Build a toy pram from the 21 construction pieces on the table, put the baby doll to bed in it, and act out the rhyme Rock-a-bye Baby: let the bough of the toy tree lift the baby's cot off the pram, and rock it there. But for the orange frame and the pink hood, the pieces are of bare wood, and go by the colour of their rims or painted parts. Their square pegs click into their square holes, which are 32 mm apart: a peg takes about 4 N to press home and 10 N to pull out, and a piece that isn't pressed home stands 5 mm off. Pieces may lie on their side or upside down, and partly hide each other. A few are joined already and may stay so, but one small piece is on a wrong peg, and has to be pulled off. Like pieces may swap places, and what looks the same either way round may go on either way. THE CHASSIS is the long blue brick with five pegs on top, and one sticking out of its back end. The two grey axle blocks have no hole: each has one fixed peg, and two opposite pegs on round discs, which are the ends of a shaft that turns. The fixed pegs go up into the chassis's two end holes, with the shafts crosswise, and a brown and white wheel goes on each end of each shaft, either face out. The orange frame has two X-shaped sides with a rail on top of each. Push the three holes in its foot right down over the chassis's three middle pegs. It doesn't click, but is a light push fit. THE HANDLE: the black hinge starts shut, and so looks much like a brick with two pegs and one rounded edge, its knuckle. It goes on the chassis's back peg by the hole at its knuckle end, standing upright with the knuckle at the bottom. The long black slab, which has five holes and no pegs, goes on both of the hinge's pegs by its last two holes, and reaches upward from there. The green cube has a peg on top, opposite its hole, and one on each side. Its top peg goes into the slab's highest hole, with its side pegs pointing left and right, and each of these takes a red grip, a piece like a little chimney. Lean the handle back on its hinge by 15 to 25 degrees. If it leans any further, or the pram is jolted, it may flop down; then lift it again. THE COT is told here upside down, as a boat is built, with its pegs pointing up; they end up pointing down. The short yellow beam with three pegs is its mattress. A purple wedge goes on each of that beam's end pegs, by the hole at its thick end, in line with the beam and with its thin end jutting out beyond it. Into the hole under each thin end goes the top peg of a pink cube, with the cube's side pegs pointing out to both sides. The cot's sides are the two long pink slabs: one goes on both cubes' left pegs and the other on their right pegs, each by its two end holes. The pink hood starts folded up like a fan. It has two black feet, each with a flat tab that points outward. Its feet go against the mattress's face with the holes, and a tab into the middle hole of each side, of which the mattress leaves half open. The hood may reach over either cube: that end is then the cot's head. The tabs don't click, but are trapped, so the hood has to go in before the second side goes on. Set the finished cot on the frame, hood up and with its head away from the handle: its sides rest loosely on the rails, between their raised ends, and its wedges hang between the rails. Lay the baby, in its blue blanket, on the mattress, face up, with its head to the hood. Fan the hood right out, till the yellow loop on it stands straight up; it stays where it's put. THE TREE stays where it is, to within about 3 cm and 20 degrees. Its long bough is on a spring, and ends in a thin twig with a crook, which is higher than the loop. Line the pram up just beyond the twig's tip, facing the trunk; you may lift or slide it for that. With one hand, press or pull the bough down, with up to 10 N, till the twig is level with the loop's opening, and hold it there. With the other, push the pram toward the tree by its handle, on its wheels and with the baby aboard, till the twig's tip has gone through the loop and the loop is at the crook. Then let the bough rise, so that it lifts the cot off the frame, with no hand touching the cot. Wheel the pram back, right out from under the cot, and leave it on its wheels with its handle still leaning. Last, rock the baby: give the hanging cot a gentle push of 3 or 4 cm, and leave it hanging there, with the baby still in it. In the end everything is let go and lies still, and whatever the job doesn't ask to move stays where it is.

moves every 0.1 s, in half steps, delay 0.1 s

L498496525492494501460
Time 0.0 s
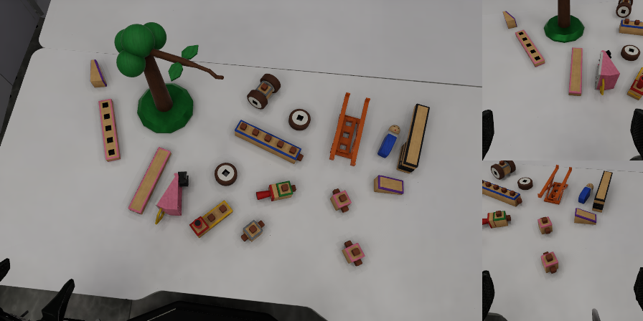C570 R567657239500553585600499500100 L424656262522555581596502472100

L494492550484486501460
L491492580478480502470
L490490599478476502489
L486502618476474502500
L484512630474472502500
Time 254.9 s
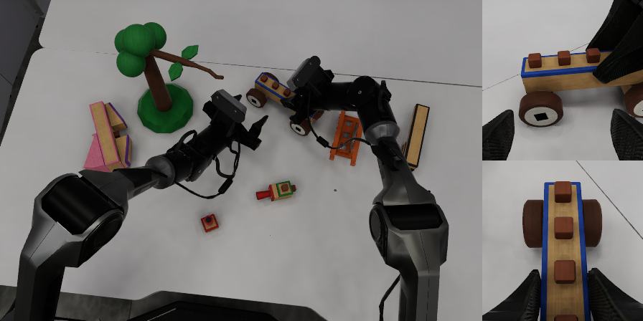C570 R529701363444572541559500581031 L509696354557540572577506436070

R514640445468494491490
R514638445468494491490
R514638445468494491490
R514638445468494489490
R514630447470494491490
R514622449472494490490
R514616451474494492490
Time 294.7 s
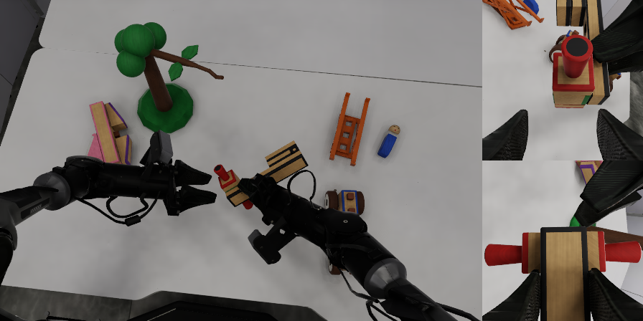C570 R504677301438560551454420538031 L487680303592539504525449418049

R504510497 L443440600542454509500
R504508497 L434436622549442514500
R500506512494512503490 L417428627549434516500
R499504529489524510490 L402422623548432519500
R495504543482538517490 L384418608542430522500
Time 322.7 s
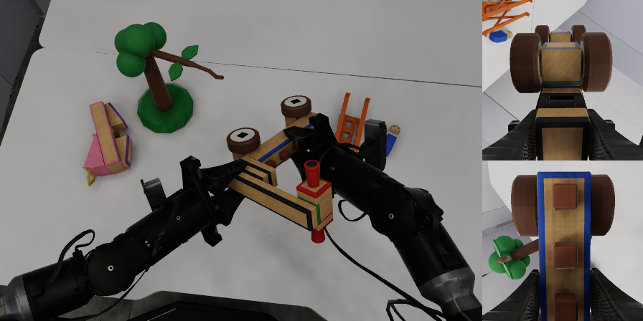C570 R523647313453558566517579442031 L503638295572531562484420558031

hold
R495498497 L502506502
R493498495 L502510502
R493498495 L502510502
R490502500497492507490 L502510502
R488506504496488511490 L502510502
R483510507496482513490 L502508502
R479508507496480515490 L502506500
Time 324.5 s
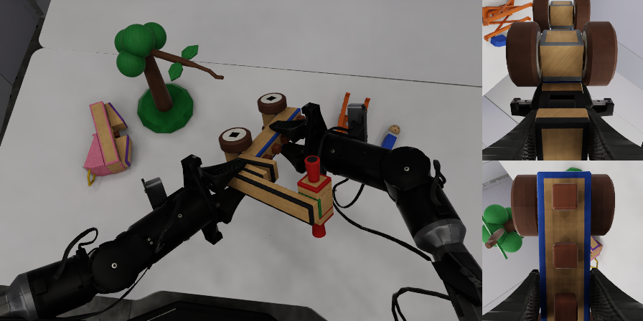C570 R517652318431552551517580442031 L503640296571532563484421559031

R489494492497492507490
R489494492497492507490
R489494492497494507490
R491494491497494507490
R493492493499496504490
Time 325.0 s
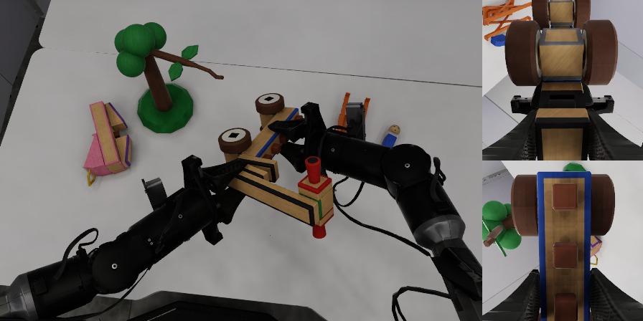C570 R516652318429551549517579442031 L503640296571532563484420558031

R495494495
R495492497
R495494497
R497494496 L499502504
R497496496 L499502504
R497496496 L499502504
R497496496
R497496496 L500502502500500500519
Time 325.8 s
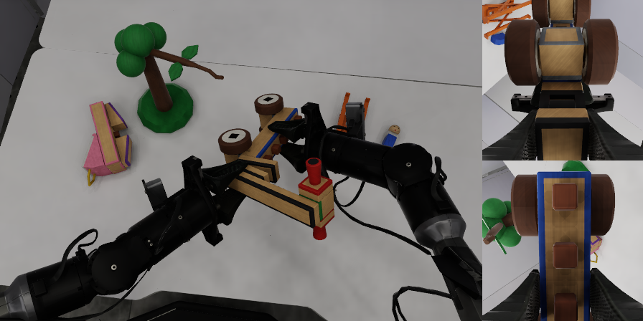C570 R516652317428551548517579442031 L503640296571531563484420558031

R497496496 L500502502500500500519
L500502502500498500514
R508506511502506498490
R512512514501508496490
R512512514501506496490 L497498505
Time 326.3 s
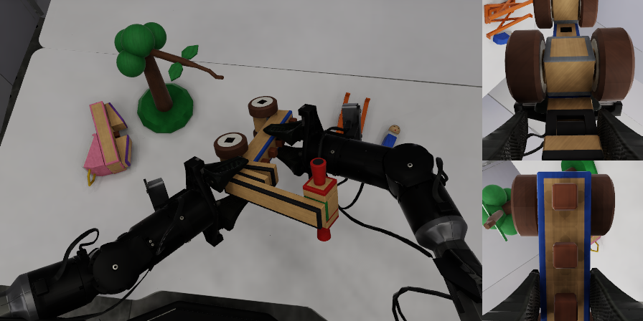C570 R514650315425549545517580442031 L504640295572532562486420558049

R510512511499506496490 L496498503
R507510507 L482492487
R505510503 L469484471
R502508502 L457474462502502500500
R500506500 L453464461506504499500
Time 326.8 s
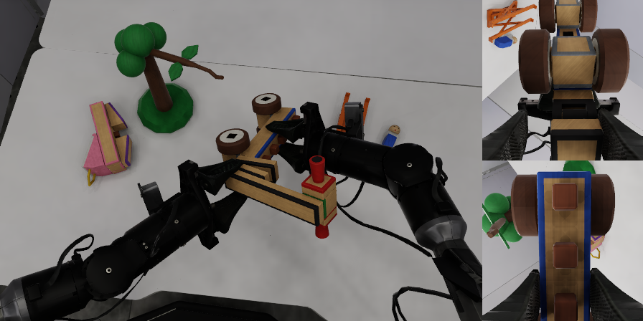C570 R515651317427550547516580442031 L501640294571533563485420558049

L454454481523510504500
L455444499538516510500
L458444513554524522500
L460448515564528532500
R494508499507490491490 L457464511566530544500
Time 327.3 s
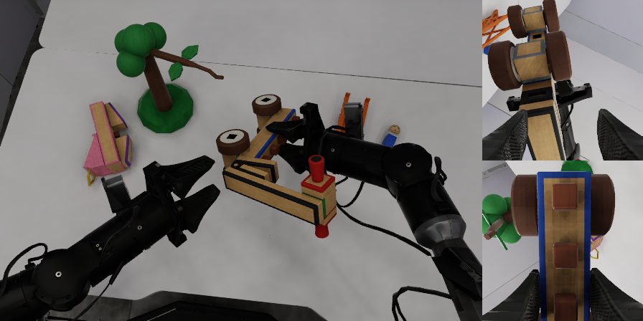C570 R515651317427550547517579441031 L491632294572525564494410542049

R486518500513480482490 L452478506563530551500
R482528503520468471490 L444498503556526558500
R478532502525460466490 L439514500551524565500
R478540500528452459490 L427534500542518570500
R479546497530446457490 L417544499538514573500
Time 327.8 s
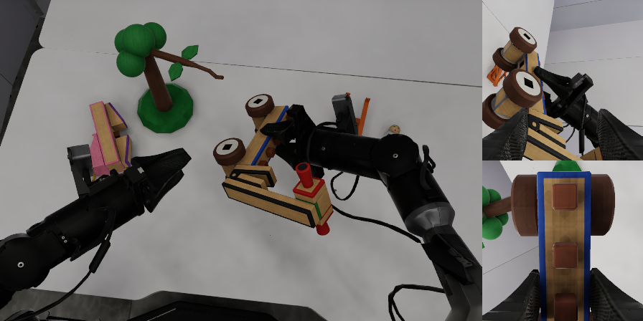C570 R514656318429557542537580453031 L480630297574528561534406502049

R482552499533440452490 L403554499528510576500
R484556501533436450490 L392562497525508579500
R488558502533434450490 L380566495515506581500
R490558502533434450490 L371568490509504582500
R496560503531434451490 L365564481500500579500
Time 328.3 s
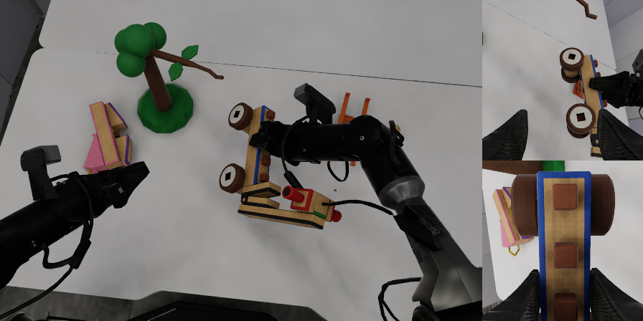C570 R510668320436572528573568491031 L459642299555553565576437486049

R499560504531432451490 L360560476496496578500
R503560508529430451490 L368550471493492568500
R508558509529430453490 L375542467489492560500
R512558510527430453490 L391532465488492551500
R514558512527430451490 L405526465487492545500
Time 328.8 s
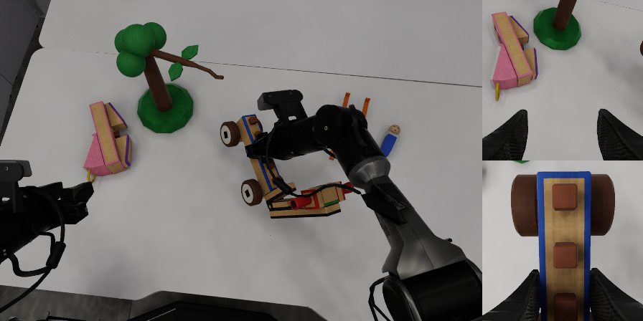C570 R511681321452586517584539539031 L432653295522574563597478492049

R517556516525428451490 L417520465488492538500
R519552517522428450490 L425514463489490534500
R521548517517436457490 L449508474493494521500
R521544515516444461490 L473502484496496511500
R516544510510462474490 L489498492
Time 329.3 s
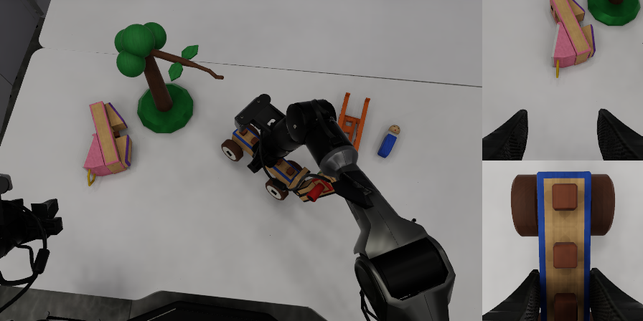C570 R513692325473595513564508576031 L418657289501581559600500498049

R511546504507476483490 L497498494
R507530503505486491490 L499496494
R503516504505492495490 L499496496
R502504502503494495490 L499496496
R502500502503494495490 L498496498
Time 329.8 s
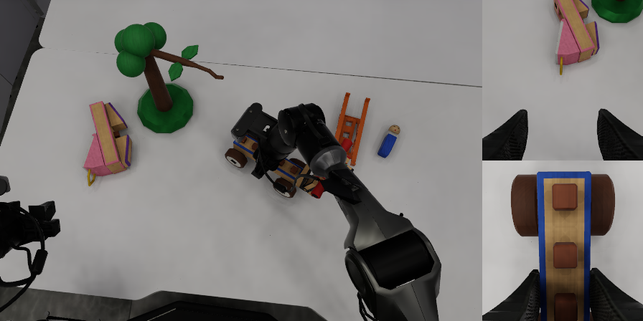C570 R515699326479597512556502583031 L417657288500582558600501498049

R502500500503494495490 L498496500
R504500501504494497490
hold
hold
hold
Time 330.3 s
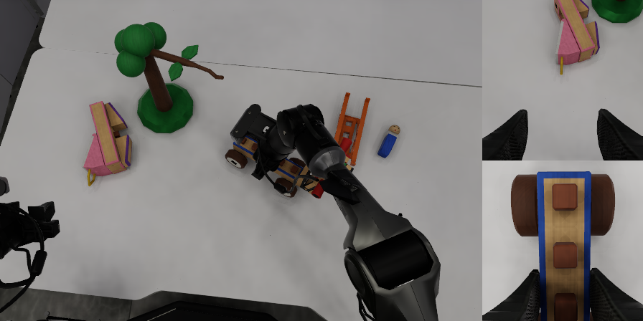C570 R515700326480597512554500584031 L417657288500581558600501498049

hold
hold
R500496500
hold
hold
hold
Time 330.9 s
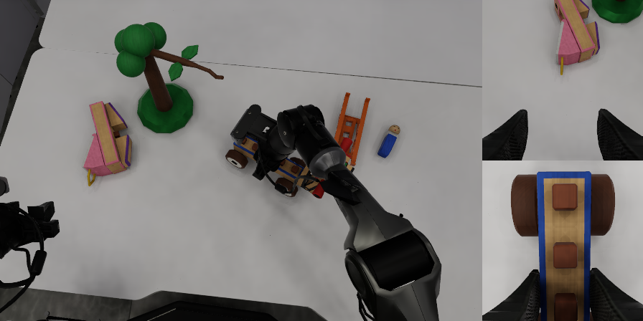C570 R515699326480597513553500585031 L417656288500581558600501498049

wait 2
R500506500
R498512500
R498514502500500498490
R498514500
R498516498
R496516499
R496518499
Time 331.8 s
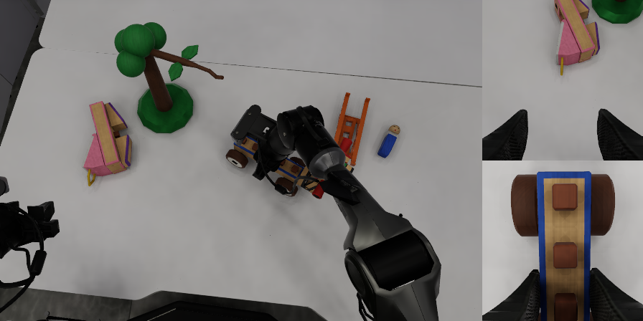C570 R515700326480597514553499585031 L417656288500581558600501498049

R497520496
R497520496
R497522496
R498520498
R498518498
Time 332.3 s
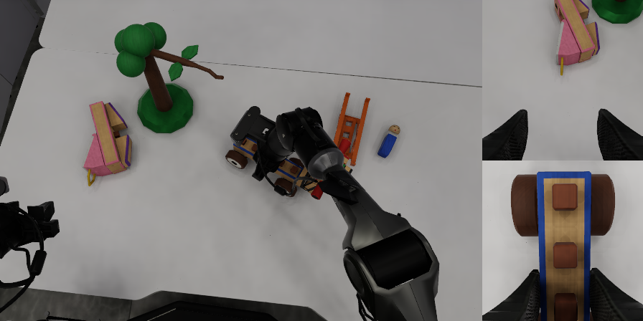C570 R515702326480597514553499585031 L417656288500581558600501498049

R497514496
R497512496
R497512496
R499510496
R499510496
R499510496
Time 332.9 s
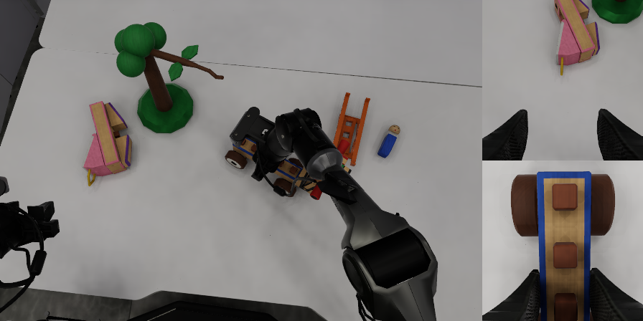C570 R514702326480597514553498585031 L417656288500581558600501498049

R501508496
R501508496
R501508496
R501508496
R501506496
R501506496
R501506496
R501506496
R502506498
R502506498
R502504498
R502504498
R502504498
R502504498
R502504498
R502504498
hold
R500500500
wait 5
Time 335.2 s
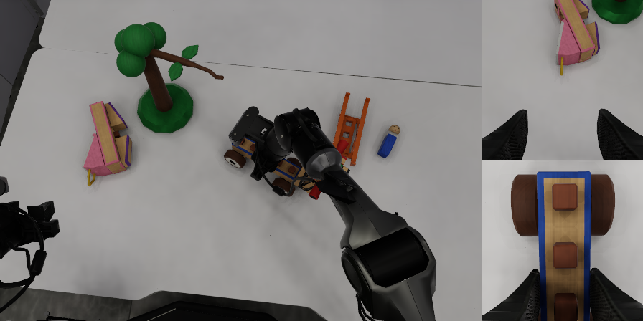C570 R514703327480597515553498585031 L417656288500581558600501498049

hold
hold
R502500500500500500519
R502500500500500500519
R500498500502500502513
R495484509507500503500
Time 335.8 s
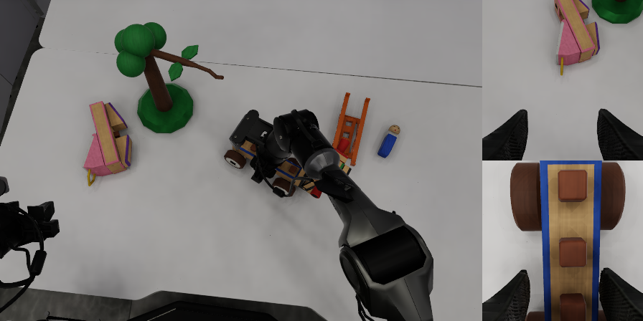C570 R515705325482598511553500585048 L417656288500581558600501498049

R494478513509500505500
R494478515509500505500
R494482513507502505500
R503466508
R510448500502502502500
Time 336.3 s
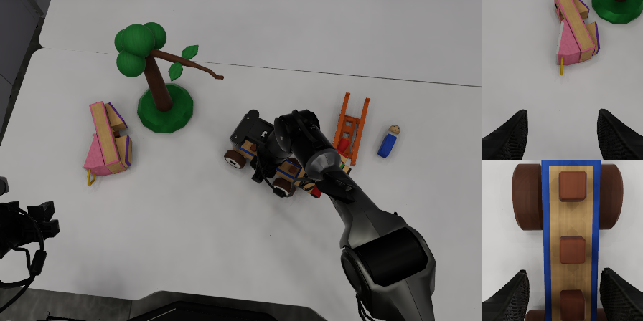C570 R515704326481597513552499585049 L417656288500581558600501498049

R512430500504502501500
R514422500
R521414527509514505500
R526408550517526507500
R549410575520550511533
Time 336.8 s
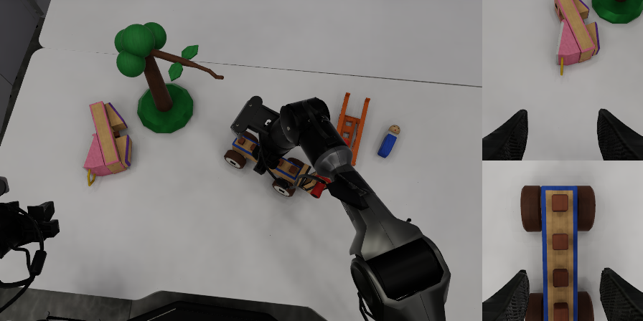C570 R515689328478596519554496584049 L417656288500581558600501498049

R568416586520566513533
R587426587517576518520
R596436582515580518500
R601442575516580522500
R602446571516580522500
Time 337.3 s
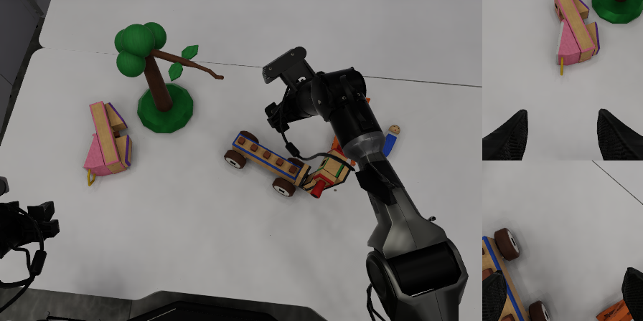C570 R528672345483589542586493551082 L417656288500581558600501498049

R607456564514580524500
R611458561516580526500
R614486544510580525500
R614510530504578524500
R597562499489564518500
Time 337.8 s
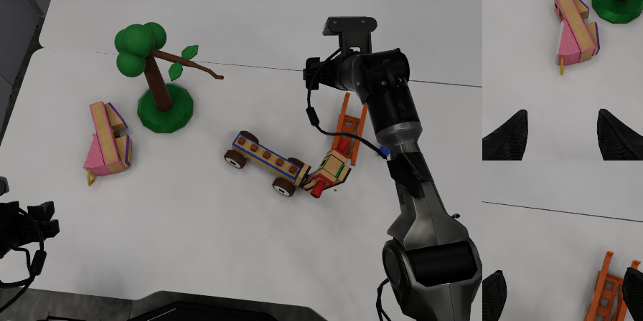C570 R549663356496583556600506499082 L417656288500581558600501498049

R579602473476550512500
R552630447464530504500
R534636432459516498500
R521626428461508496500
R517614428463504496500
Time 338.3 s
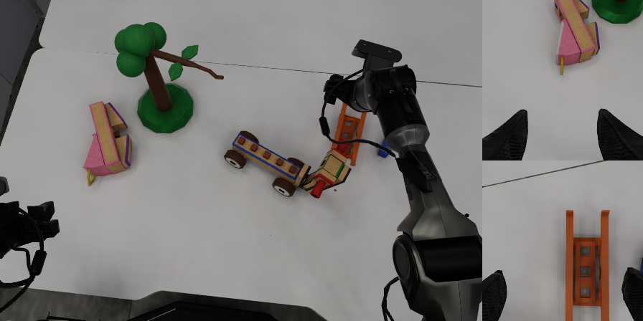C570 R560682348505592540596507472082 L417656288500581558600501498049

R516594447473504498500
R515580465482504499500
R511554482489504498500
R509532492496504499500
R508518497
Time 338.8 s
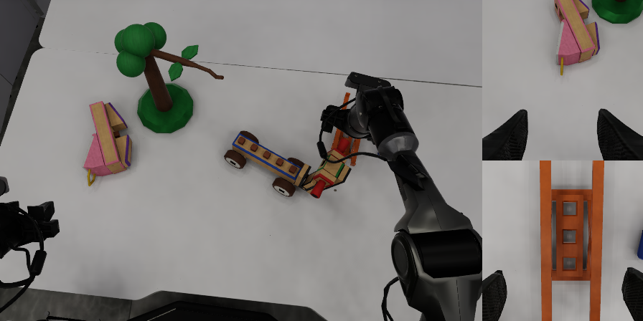C570 R562697339506596526596502471082 L417656288500581558600501498049

R508512499
R508510497
R508510497
R508510497
R506508499
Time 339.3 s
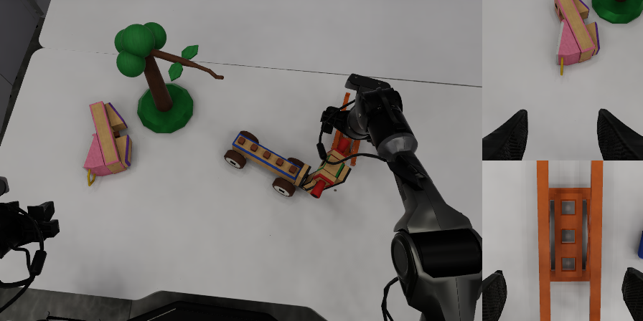C570 R562697339506596526595502470082 L417656288500581558600501498049

R504506499
R502504500
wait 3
R503508504
R505518507
R506522509
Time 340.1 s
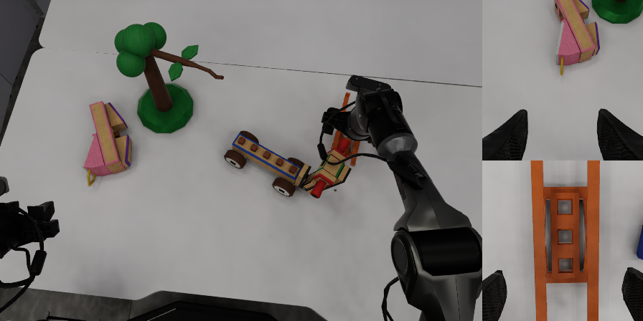C570 R563699339507597525595501469082 L417656288500581558600501498049

R506522511
R504522512
R502522512
R502520512
R499510508
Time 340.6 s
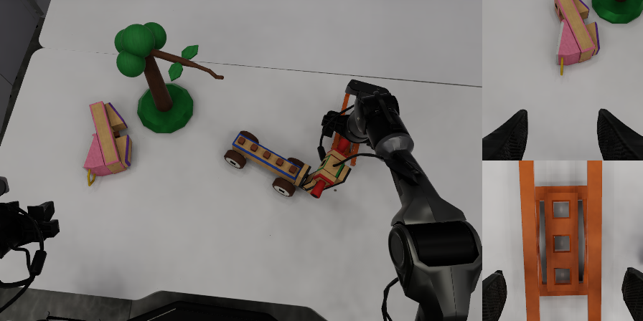C570 R564705340507597524595501469082 L417656288500581558600501498049

R501508508
R501510506
R501514506
R499510506
R501510504
